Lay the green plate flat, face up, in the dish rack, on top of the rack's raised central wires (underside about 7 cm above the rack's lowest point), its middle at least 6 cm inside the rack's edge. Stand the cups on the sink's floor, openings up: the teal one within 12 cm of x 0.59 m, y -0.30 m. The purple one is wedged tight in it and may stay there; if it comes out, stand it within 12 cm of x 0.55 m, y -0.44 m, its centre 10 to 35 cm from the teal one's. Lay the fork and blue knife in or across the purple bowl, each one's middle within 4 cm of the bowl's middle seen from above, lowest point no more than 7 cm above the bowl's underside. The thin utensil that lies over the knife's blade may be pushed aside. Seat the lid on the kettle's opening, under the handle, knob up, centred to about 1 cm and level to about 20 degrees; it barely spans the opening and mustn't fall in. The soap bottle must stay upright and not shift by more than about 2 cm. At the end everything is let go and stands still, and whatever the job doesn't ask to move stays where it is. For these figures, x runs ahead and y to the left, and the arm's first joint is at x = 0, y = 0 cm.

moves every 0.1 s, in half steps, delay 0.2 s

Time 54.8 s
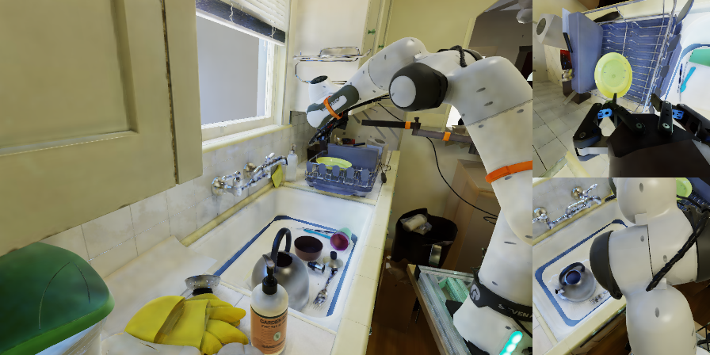C520 R573569542530585543477550417084e597493404

R488500395484472477500
R492506392482470476500
R499512390481468475500
R507514406481472479500
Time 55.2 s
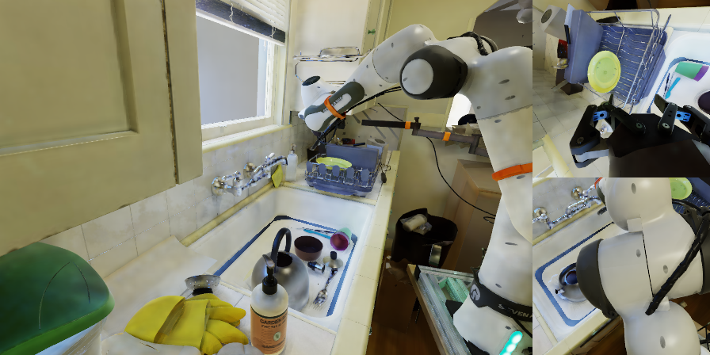C520 R567570529534583543493548413089e597488396

R518524408480470477500
R528532409479468476500
R531528421481472479500
R537536422479472480500
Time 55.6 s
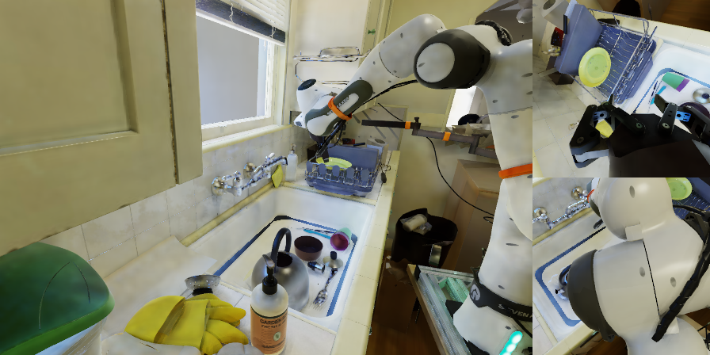C520 R567573517538582543511542410089e599483390

R540542423479470480500
R541540432481472482500
R540546430481470482500
R540548430479468483500
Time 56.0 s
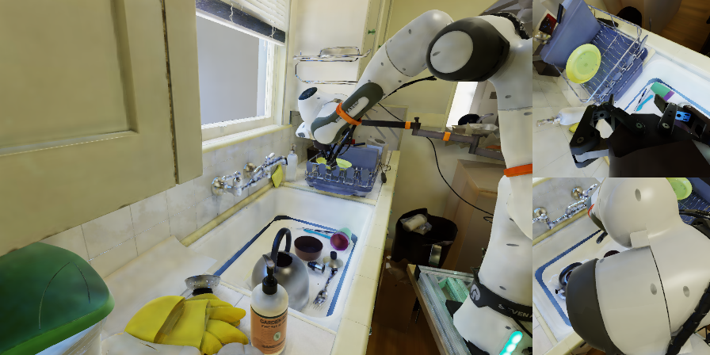C520 R572580507542581541526532409089e602480386

R536544435480470485500
R538546434480468485500
R538548434479468483500
R534544439481470486500
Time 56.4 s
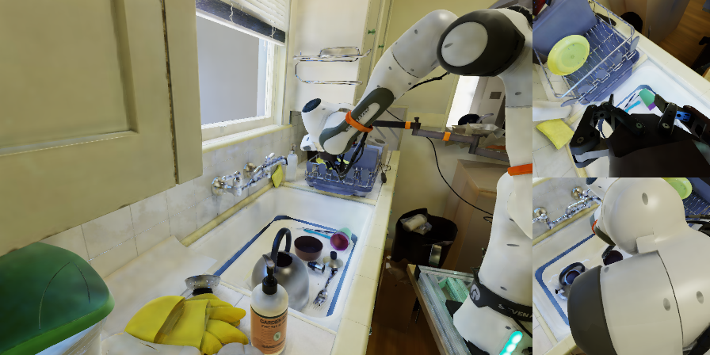C520 R577588498545580539540521411089e605478384

R530552441480468485500
R527558443481466482500
R522550454482472483500
R515560461481470482500
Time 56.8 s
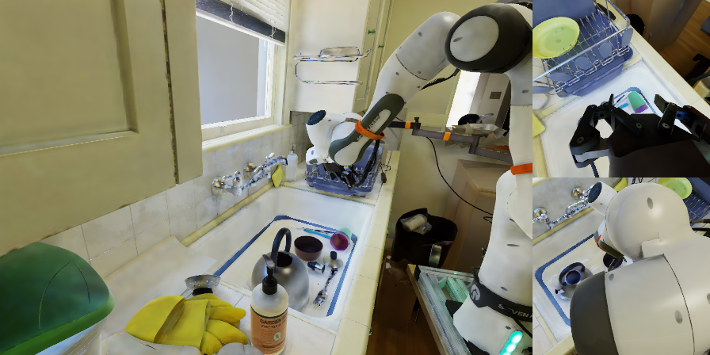C520 R582596490547579539554510416089e606477383

R509570470481468482500
R507566481483472482500
R502578492482472481500
R494588502483472478500
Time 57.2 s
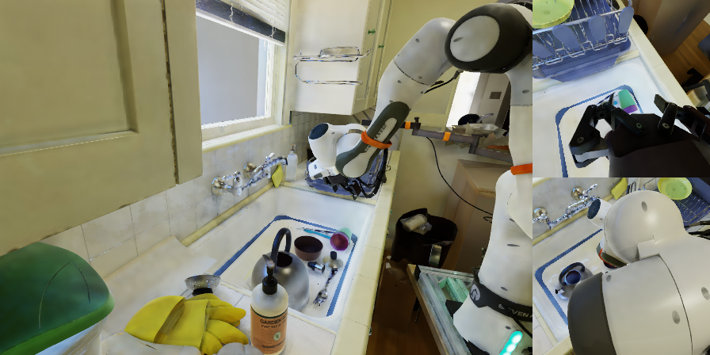C520 R584607483549578539566497425089e603479383

R491586508484472480500
R487594513484472477500
R485594520484472477500
R483588526486474478500
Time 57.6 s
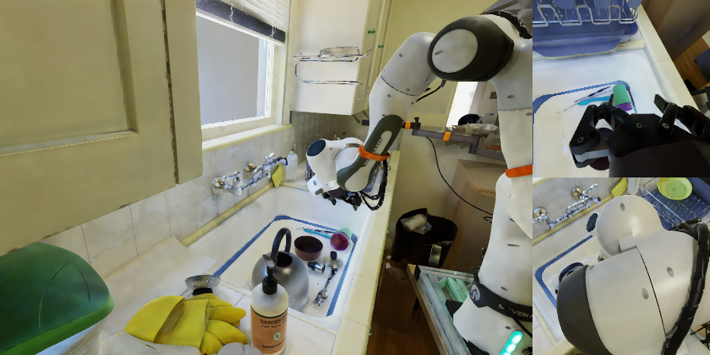C520 R584617480551576540573486434089e597483386

R485568527489480483500
R487558528491482487500
R489550527491484489500
R491546526491484489500
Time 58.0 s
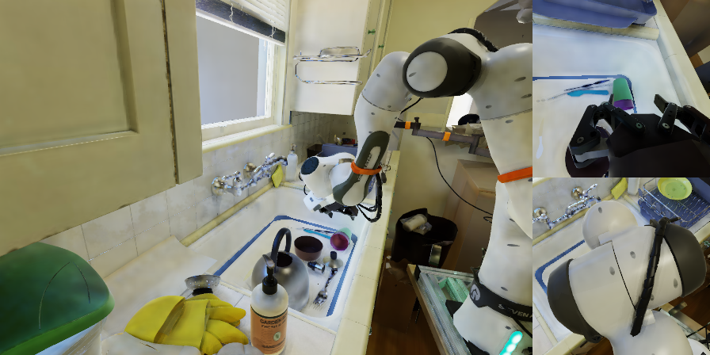C520 R582628481553574541578476442089e589489390

R491542523492486491500
R493538522492488491500
R495534521493490493500
R495530521493492493500
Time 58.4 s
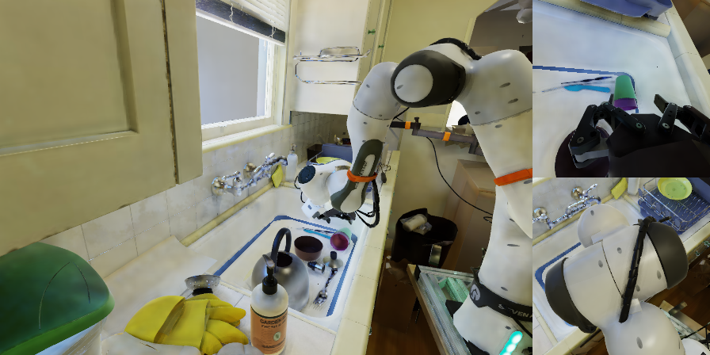C520 R581633481554573543580471448089e585493392

R495528521494492494500
R495528521494492494500
R496526519492492496500
R498520518493494497500
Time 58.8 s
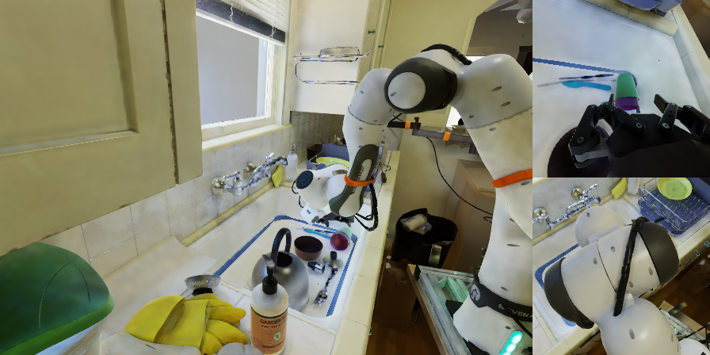C520 R580636482555572543581468451089e583496393

R498516518494496499500
R499512517
R499510517
R499510517
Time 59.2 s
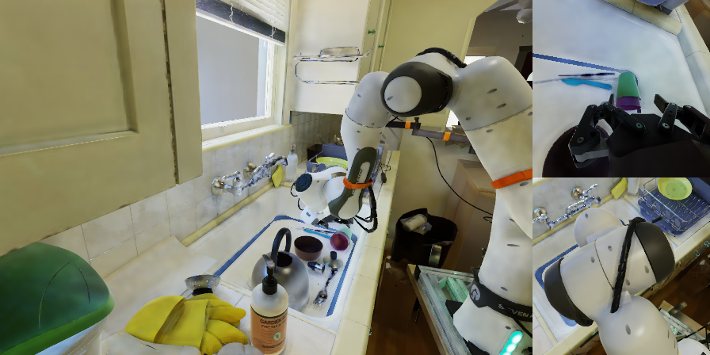C520 R580638482555572543581467452089e582497393

R499510517
R500508514
R499506510
R498504504
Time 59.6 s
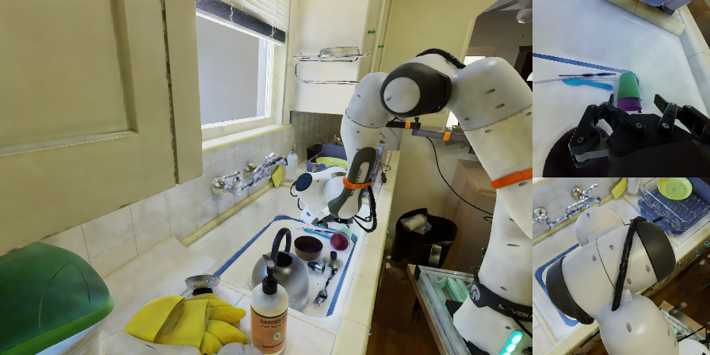C520 R580638483554572543582466454089e582497394

hold
hold
hold
hold
